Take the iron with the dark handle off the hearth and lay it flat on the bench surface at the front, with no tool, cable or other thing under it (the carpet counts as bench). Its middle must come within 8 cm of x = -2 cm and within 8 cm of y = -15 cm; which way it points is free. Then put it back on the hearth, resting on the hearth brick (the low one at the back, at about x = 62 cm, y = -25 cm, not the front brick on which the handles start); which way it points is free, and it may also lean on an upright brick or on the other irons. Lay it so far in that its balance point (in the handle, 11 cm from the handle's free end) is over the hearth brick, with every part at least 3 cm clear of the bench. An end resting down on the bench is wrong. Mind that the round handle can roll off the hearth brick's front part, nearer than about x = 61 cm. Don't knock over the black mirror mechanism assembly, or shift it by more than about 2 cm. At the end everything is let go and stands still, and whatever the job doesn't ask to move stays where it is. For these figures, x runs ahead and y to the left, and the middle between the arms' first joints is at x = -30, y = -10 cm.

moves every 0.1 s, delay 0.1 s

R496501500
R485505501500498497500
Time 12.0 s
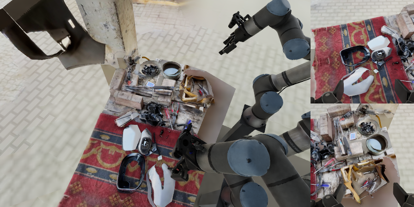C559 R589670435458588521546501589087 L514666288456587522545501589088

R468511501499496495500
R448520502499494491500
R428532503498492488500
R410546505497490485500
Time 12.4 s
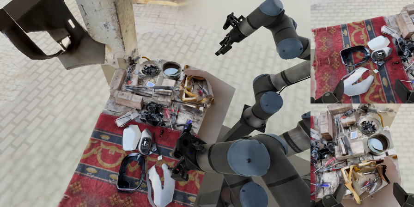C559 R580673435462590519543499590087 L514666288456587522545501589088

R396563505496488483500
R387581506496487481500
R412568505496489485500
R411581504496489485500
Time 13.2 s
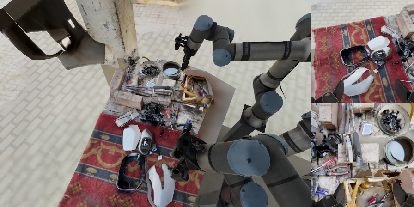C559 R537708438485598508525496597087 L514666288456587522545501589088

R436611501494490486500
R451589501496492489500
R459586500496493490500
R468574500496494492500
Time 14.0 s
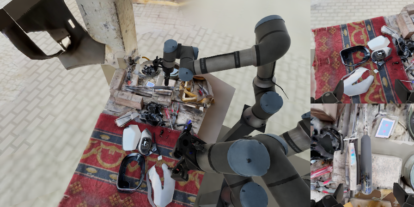C559 R518745438500600500514500599087 L514666288456587522545501589088

R497507501
R498503500
hold
hold
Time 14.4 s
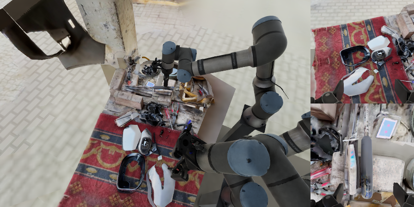C559 R517747438500600500513500599087 L514666288456587522545501589088

hold
hold
R496503503493500500460
R493507505487500500460
R492508506485500500460
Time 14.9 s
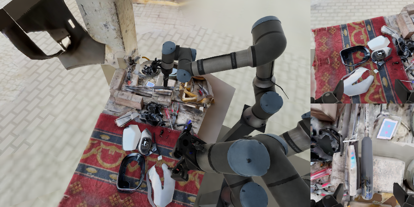C559 R516747438499600498513502599087 L514666288456587522545501589088

R490510508481501501490
R488511508479501501465
R489510508481501501480
R489511508480500501492
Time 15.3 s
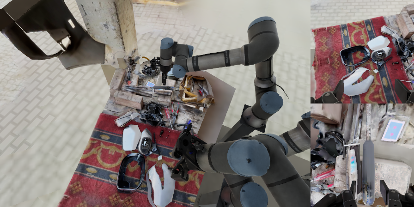C559 R513750440499598482513518597047 L514666288456587522545501589088

R489511508480500502492
R489510508481500502500
R489510508481500502500
R490509508482500501500
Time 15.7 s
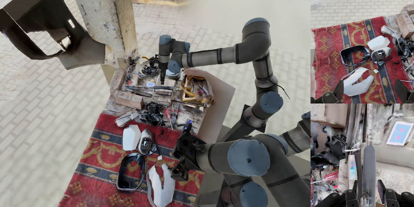C559 R511752442497594466513534593039 L514666288456587522545501589088

R490509507483500501500
R492508506484501501500
R492508506485501501500
R493507505487501501500
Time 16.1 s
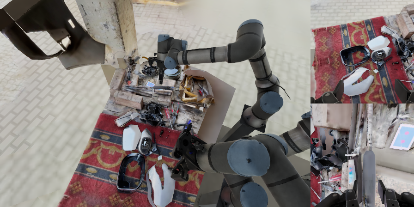C559 R508754444496588453513547587039 L514666288456587522545501589088

R494506505488500500500
R494506504489500500500
R495505504490500500500
R496505504491500500500
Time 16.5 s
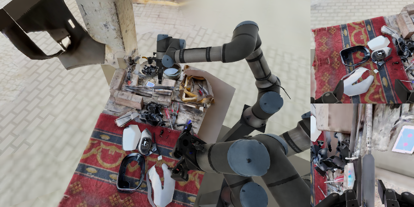C559 R506756445495583445512555582039 L514666288456587522545501589088

R497504503492500500500
R497504503493500500500
R497503502494500500500
R497503502494500500500
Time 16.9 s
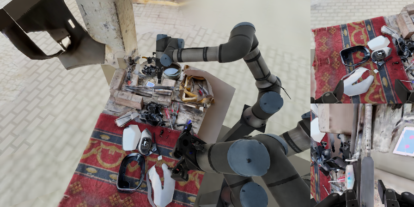C559 R505757445495579439512561579039 L514666288456587522545501589088

R498503502495500500500
R498502502495500500500
R498502502495500500500
R498502502495500500500
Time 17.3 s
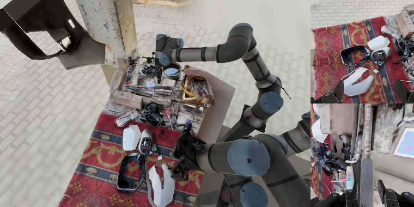C559 R505757446495577436512564576039 L514666288456587522545501589088

R498502502495500500500
R498503502495500500500
R498503502496500500500
R498503502496501500500
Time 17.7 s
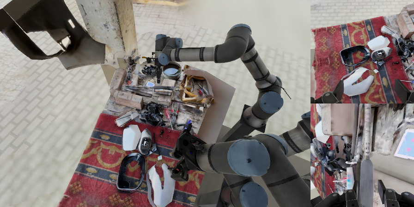C559 R504758446495574433512567573039 L514666288456587522545501589088

R498502501496501500500
R498502501495501500500
R499502501496500500500
hold
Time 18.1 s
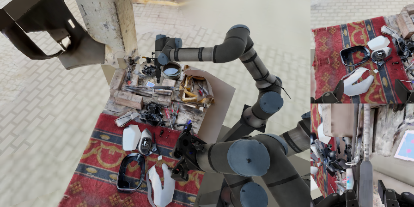C559 R503758447494572431512570571039 L514666288456587522545501589088

hold
hold
hold
hold
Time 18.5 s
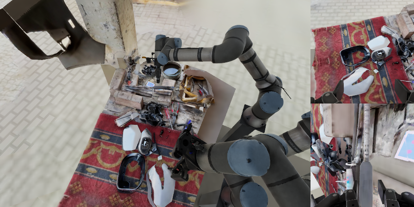C559 R503759447494571429512571570039 L514666288456587522545501589088

hold
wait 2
R500502496
R500504493
R500505490
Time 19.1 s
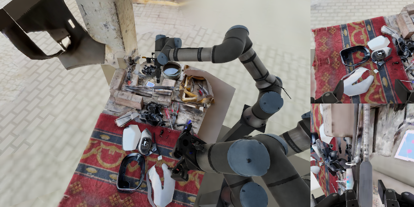C559 R503759447494570429512571570039 L514666288456587522545501589088

R500504490
R499504490
R499504491
R499505491
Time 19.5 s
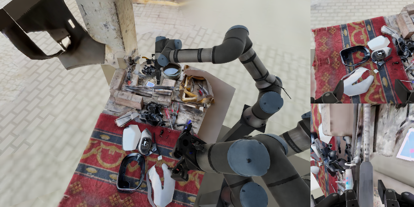C559 R504761445494570429512571570039 L514666288456587522545501589088

R499505492
R499504493
R499503494
R499503494
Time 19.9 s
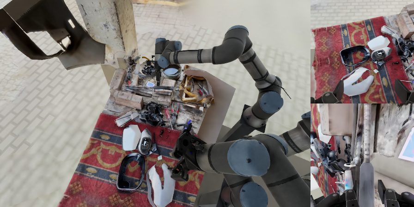C559 R503762443494570429512571570039 L514666288456587522545501589088

R499503494
R499503494
R499502495
R499502495
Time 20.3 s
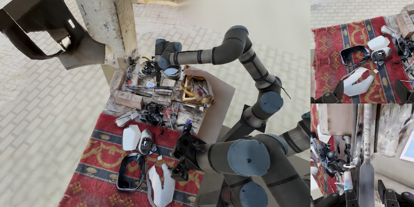C559 R503764442494570429512571570039 L514666288456587522545501589088

R499501496
R499501496
R499501496
R499501496
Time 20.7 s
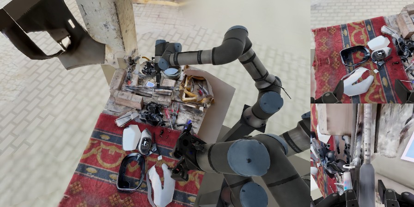C559 R503764441494570429512571570039 L514666288456587522545501589088

R499501496
R499501496
R499501496
R499501496
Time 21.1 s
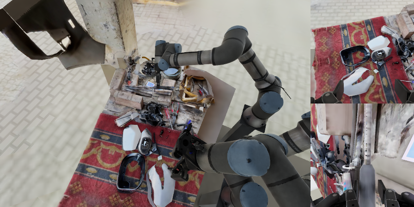C559 R503765440494570429512571570039 L514666288456587522545501589088

R499501496
R499501496
R499501496
R499501497
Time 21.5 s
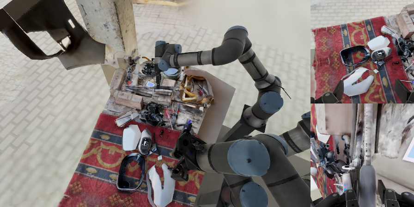C559 R503766440494570429512571570039 L514666288456587522545501589088

R499500497500501500461
R499500498500501500461
R499499499500500500461
R499498499
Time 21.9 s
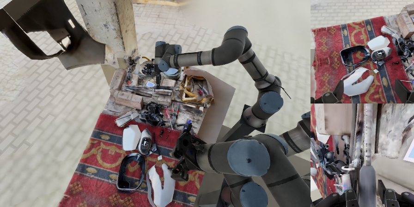C559 R503766439494570429512571569030 L514666288456587522545501589088

R500499499500500501470
R500499499500500501470
R500499500500500501470
hold
hold
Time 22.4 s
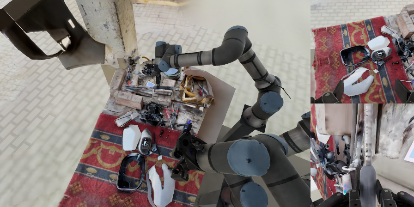C559 R503766439494570429512571569030 L514666288456587522545501589088

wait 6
R501481500
R501462500
R506450494506498500490
R510443487511496500490
R515444479517494500490
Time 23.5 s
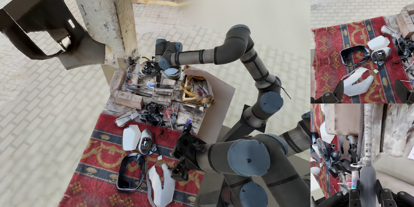C559 R504757439494572431511569571030 L514666288456587522545501589088

R519446471521493500490
R521448468523492501490
R523449466524491501490
R523449465524491501490
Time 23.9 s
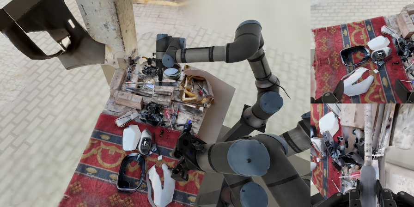C559 R508744432498583444506556583030 L514666288456587522545501589088

R524449465524491501490
R518462473518493501490
R512474482513496501490
R507486490507498501490
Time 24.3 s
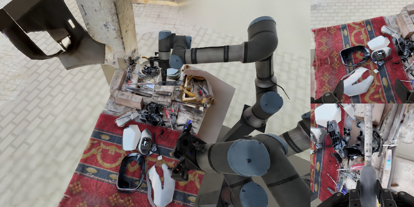C559 R513733424501591459500541591030 L514666288456587522545501589088

R503493495504499500490
R501497497
R500499498
hold
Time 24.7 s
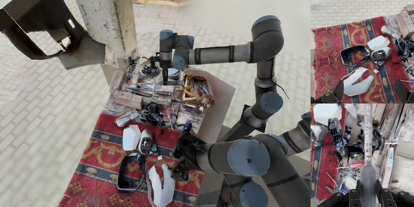C559 R514731423501593462499538593030 L514666288456587522545501589088

hold
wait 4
R502501496500499501490
R506503484501496501490
R514506466503491502490
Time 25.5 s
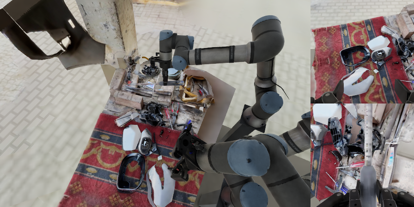C559 R514732422501593463499537593030 L514666288456587522545501589088

R525509445505485503490
R538513427507479503490
R552518412509473504490
R568524402511468505490
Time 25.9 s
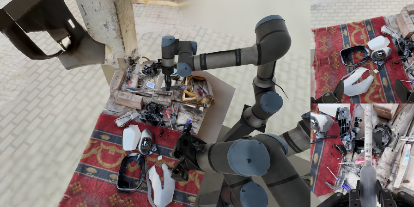C559 R521734408504594467486533593030 L514666288456587522545501589088

R583530400512464506490
R568524424509471505490
R578528429509470506490
R586533435510468507490
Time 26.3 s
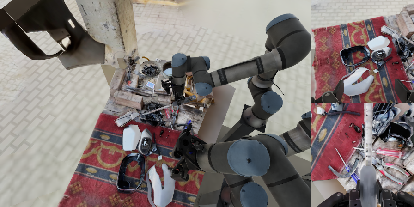C559 R538740386508597477460524588030 L514666288456587522545501589088

R599539439510465508490
R608544447511462509490
R609547459511462509490
R605548472510463509490
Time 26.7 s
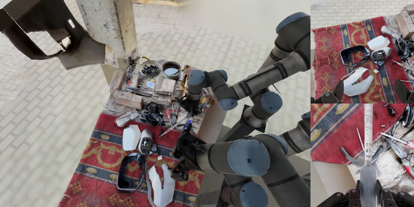C559 R562749371507599488435514574030 L514666288456587522545501589088

R595546484509466509490
R581542494507470508490
R564535500506476507490
R546526503504482505490
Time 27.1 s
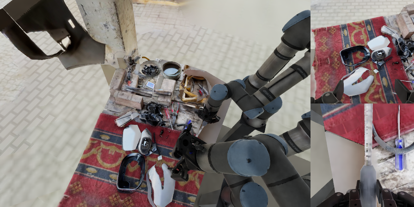C559 R584760366502600496416504554030 L514666288456587522545501589088

R529517503503489503490
R516510502501494502490
R508505502501497501490
R503503501
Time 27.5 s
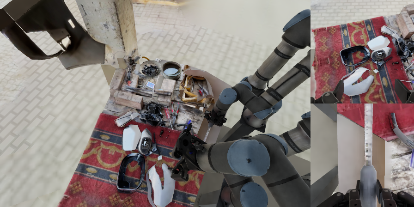C559 R591764367500600498412501547030 L514666288456587522545501589088

hold
hold
R499505500
R498516499
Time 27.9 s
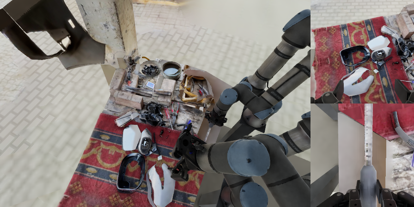C559 R591765367500600499411500546030 L514666288456587522545501589088

R498530499
R499542499
R501546500
R502541501
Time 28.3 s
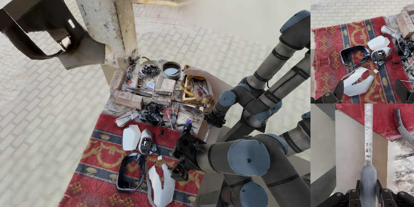C559 R591772367499600499411500546030 L514666288456587522545501589088

R502529501
R502518501
R501509501
R500504501
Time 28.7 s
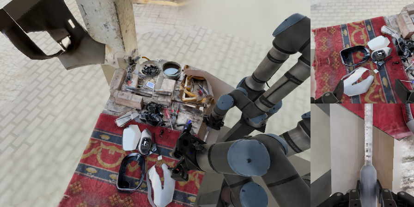C559 R591779367499600499411500546030 L514666288456587522545501589088

R500502500
hold
hold
R500501500
